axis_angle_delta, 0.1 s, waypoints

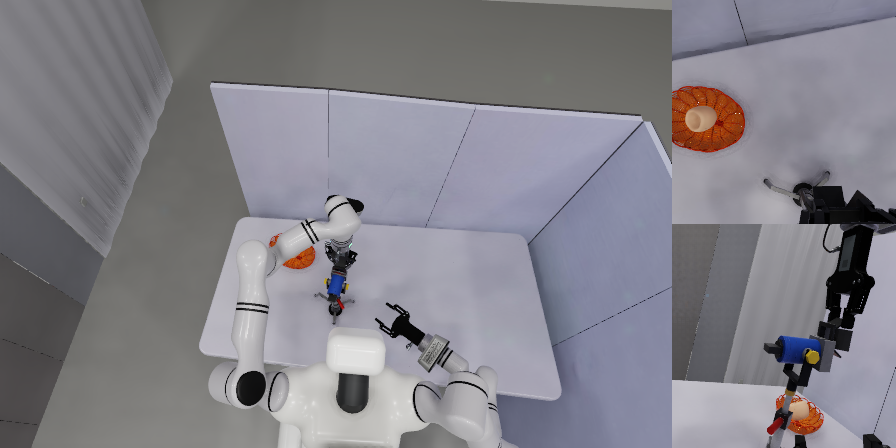R 276 -105 197, 59 79 -14, 79 -54 28, 51. L 396 36 305, 11 -3 -99, -21 -98 1, 31. Camera -119 42 1399, 50 1 -86, 6 -100 2

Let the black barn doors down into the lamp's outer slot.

right position: 0.0 0.1 0.0; rotation: 0.13 0.98 -0.17 0.4; gripper: 5.1
left position: 0.0 0.0 -1.5; rotation: 0.17 0.77 0.61 0.1; gripper: 1.9
